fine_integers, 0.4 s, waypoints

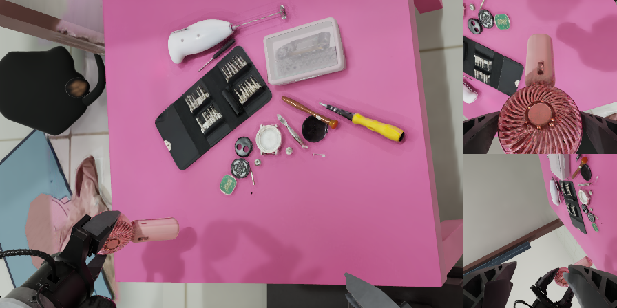R 164 -56 194, 61 77 -17, -45 17 -87, 49. L 192 311 155, 45 14 -88, -78 55 -31, 68. Camera 290 -201 701, 3 50 -87, 2 -87 -50
16443,-5574,19399,-14631,9454,-1387,4932,19168,31126,15472,-12952,23241,-1370,6822

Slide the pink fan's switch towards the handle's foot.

16429,-5605,19354,-14634,9447,-1384,4964,18093,33338,14856,-5915,24002,-394,2732
